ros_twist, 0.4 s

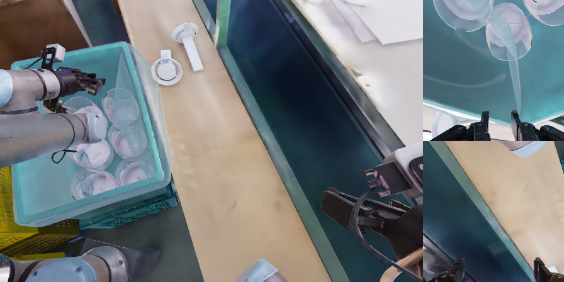R 256 -193 415, 48 -1 -88, -2 100 -2, 87. L 552 475 128, 72 -15 -67, 28 96 9, 31. Camera 150 31 740, 41 3 -91, 22 -97 6

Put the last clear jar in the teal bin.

finished: true
